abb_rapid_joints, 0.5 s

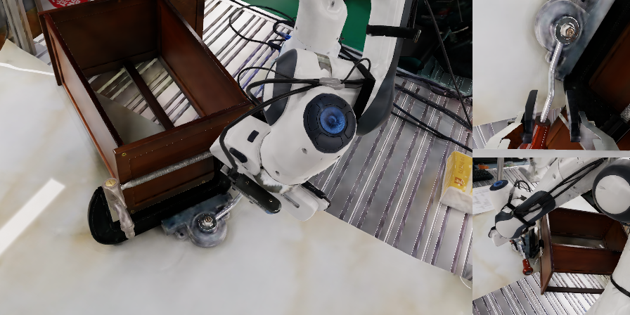R joints 15 13 -1 -134 -19 131 74, 454 66 98, -16 -29 -94, 1 -96 30, 30. Camera 886 203 776, -57 -22 -79, -49 86 11
MoveAbsJ [15.4,12.9,-1.5,-133.6,-19.2,131.0,73.9], vmax, fine, tool0;
g_MoveTo 29.8;

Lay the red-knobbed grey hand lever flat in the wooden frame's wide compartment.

MoveAbsJ [14.6,15.7,-1.9,-134.9,-20.9,135.3,75.2], vmax, fine, tool0;
